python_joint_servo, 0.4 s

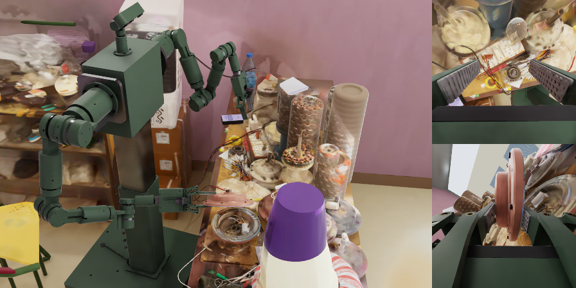R joints 89 -74 27 77 -113 -43 4, 410 -122 134, 91 40 -3, 21 -53 -82, 40. L joints -109 -87 109 -139 -7 139 -24, 394 424 216, 30 -3 -95, -1 -100 3, 85. Camera 910 -1475 1389, -28 78 -56, 94 34 0
right.servo_j([1.547, -1.298, 0.478, 1.352, -1.965, -0.751, 0.071])
right.gripper.move(0.040)
left.servo_j([-1.897, -1.526, 1.900, -2.434, -0.118, 2.430, -0.419])
left.gripper.move(0.085)

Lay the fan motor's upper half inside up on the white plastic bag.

right.servo_j([1.541, -1.295, 0.519, 1.433, -1.947, -0.636, -0.279])
right.gripper.move(0.000)
